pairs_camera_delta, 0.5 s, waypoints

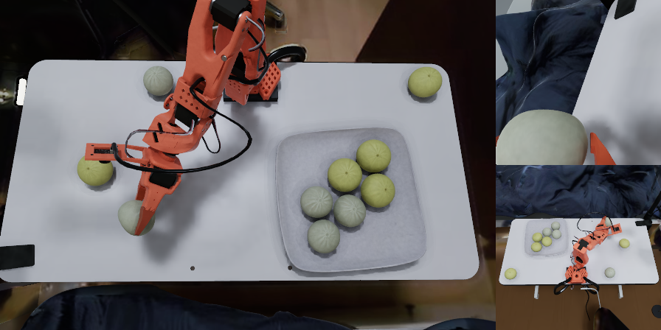R -156 63 439, -53 82 23, -33 -45 83, 51. Camera 531, 2 -23 -97

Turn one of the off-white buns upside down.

position x=+86 y=+34 z=+4 rotation rx=+6.4 ry=-45.4 rz=-18.8 grip=-4
